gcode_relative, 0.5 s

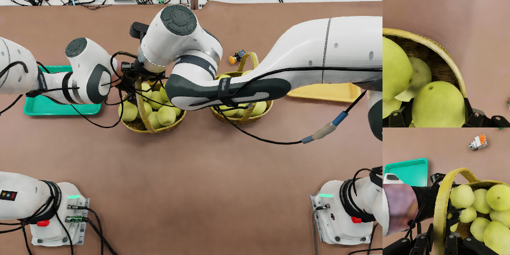R 363 198 278, 18 44 -88, 5 -90 -43, 21. L 417 231 92, 12 -29 -95, 97 22 5, 70. Camera -53 20 938, 35 1 -94, -1 -100 -1

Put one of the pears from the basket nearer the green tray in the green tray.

T1 G91 G1 X0.0 Y0.0 Z0.0 A0.0 B0.0 C0.0 S0.0
T2 G91 G1 X11.9 Y45.1 Z22.8 A-0.3 B-0.3 C-2.9 S30.1
